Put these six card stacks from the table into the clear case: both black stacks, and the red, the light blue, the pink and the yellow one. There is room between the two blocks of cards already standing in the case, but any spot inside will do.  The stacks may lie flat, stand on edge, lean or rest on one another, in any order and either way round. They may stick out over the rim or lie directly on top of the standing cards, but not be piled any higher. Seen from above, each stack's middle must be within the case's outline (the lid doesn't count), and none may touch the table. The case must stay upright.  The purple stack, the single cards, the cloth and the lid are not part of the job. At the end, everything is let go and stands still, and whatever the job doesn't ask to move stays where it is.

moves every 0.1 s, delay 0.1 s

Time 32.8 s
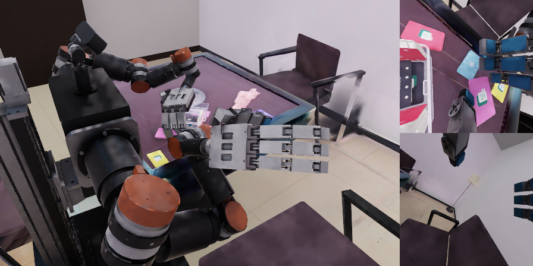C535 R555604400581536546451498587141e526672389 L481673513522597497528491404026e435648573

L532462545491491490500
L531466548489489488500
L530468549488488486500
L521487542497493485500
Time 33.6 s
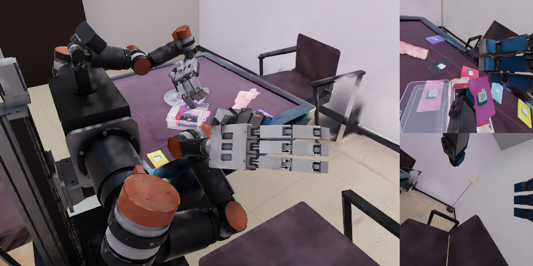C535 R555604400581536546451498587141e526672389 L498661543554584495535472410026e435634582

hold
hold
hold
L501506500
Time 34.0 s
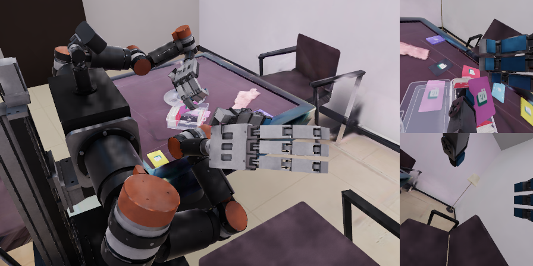C535 R555604400581536546451498587141e526672389 L498662544555584496534474410026e435634582

L501512501
L500516500500501501505e504498492
L500518500e505501491
L500514499
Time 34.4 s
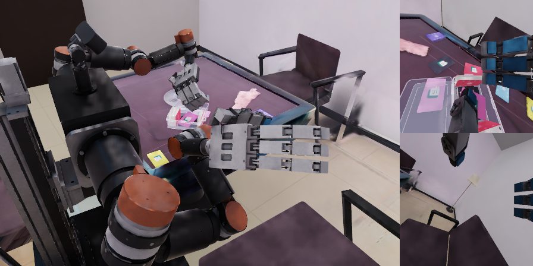C535 R555604400581536546451498587141e526672389 L498669544555584497534474410023e436633581

L500500500500500500500
L500500500
L500504499
L500502500
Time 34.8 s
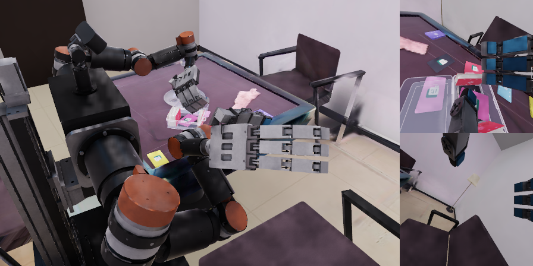C535 R555604400581536546451498587141e526672389 L498670544555584497534474410023e436633580

hold
hold
L500495500500500500510
L500490500500500500510
L500481500500500500524
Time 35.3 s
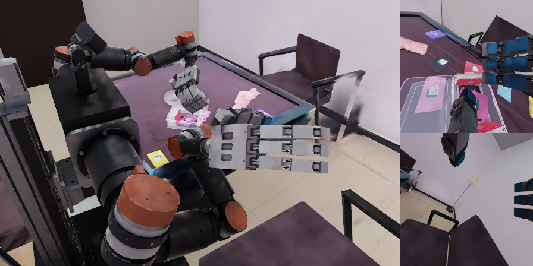C535 R555604400581536546451498587141e526672389 L498668544555584497534474410031e436633580

L500474500500500500521
L500474500500500499518e501494498
L501475500500500499512
L501486500500500500505
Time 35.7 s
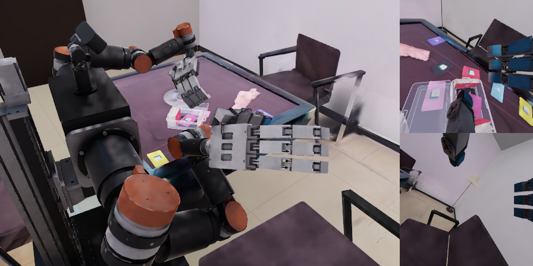C535 R555604400581536546451498587141e526672389 L498657544554584497535474410061e437630579

L501497500
hold
hold
L501500500500500500500e500500500
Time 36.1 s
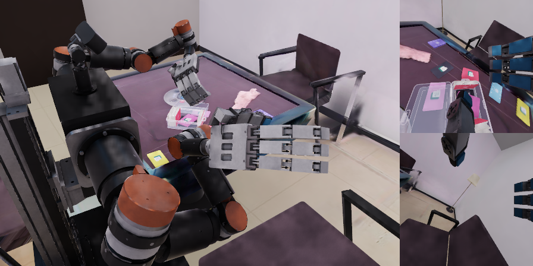C535 R555604400581536546451498587141e526672389 L498656544555584497535474410061e437629578

L504499499500499499500e500501500
L508498498499497499500e500501500
L511497498499496499500e500502500
L514496497499495498500e500502499
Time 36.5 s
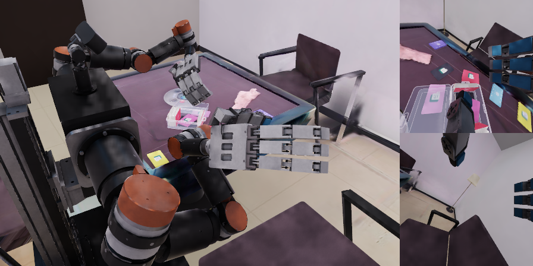C535 R555604400581536546451498587141e526672389 L501656543556583498537473411061e437630578

L518495496499494497500e500504499
L521494496498493496500e500504499
L523493496498492496500e500506499
L526492496497491496500e500506499
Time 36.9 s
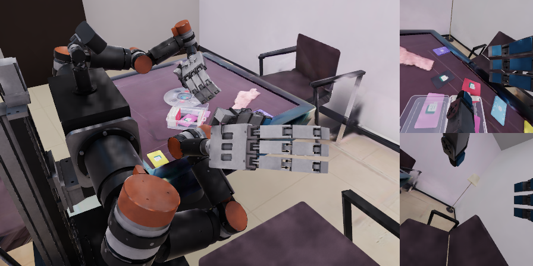C535 R555604400581536546451498587141e526672389 L511653542560580503546468417061e437631578

L528490496497490495500e500506500
L528488496497490495500e499509500
L530488497497489495500e500506499
L531485497496488494500e499508499
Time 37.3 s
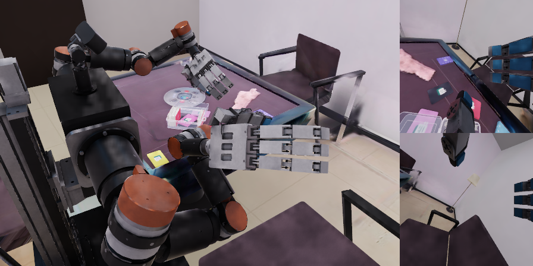C535 R555604400581536546451498587141e526672389 L525647540566575510556460428061e437633577

L530484497495489494500e499509499
L530483498495488494500e499506499
L529481498494488493500e499509500
L528482499494488494500e499507499
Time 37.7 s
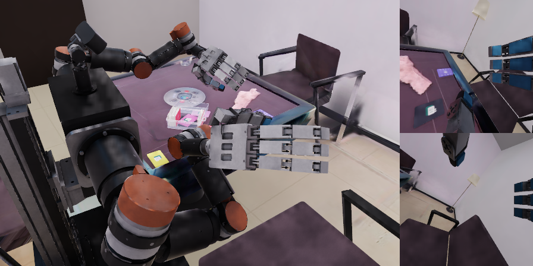C535 R555604400581536546451498587141e526672389 L538639539571569516563447443061e437636577

L527480500494488494500e499506498
L525480500493488494500e499508499
L523480500492487494500e498509499
L520481501492488494500e498509499
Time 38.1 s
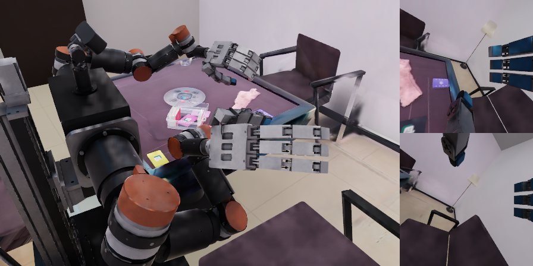C535 R555604400581536546451498587141e526672389 L549630539573564522567437461062e436639577

L518482502492489495500e499507499
L516483502491488496500e499507499
L513485502491488496500e498509500
L510488503491489497500e498508499
